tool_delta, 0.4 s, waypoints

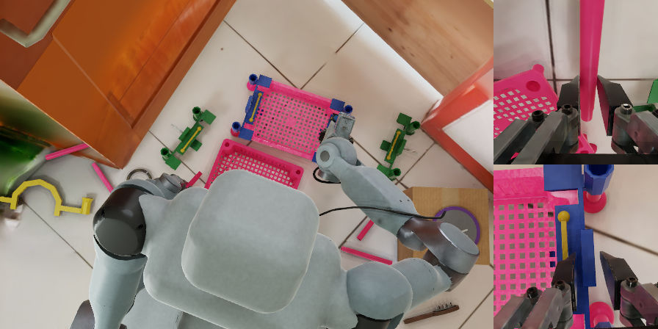R 256 1728 365, 14 91 38, 95 -1 -33, 23. L -166 1740 215, 16 96 22, -75 -3 66, 15. Camera 1792, 0 99 16, 100 0 0

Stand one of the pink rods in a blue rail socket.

R500500500500500500499 L446504492490490552485
